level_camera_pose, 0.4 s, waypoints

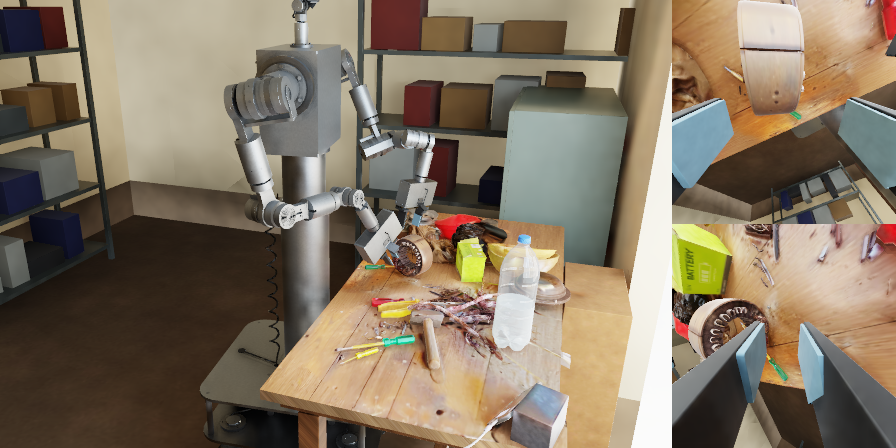R 175 759 1766, 41 82 38, -61 57 -56, 25. L 244 696 1914, -20 98 -3, -68 -16 -72, 82. Base. Camera 879, 0 34 94, 100 0 0
R544690692541582538439557444025 L561674729480598497432484428082 B500500500

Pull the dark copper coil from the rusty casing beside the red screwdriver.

R544690692542582538439557444026 L561674721480598498430484431082 B499519523
